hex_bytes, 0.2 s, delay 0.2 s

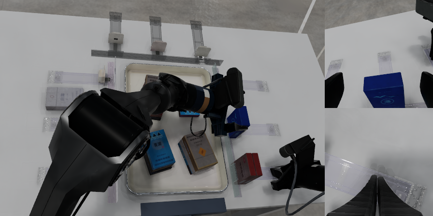R 458 702 221, -15 93 35, 90 -1 43, 0. L 317 589 332, 91 39 11, 4 18 -98, 82. Camera 719, 19 87 46, 98 -21 0

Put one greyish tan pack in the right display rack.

800800800800800800FFF8A77AA82D8AD7A89A03A7
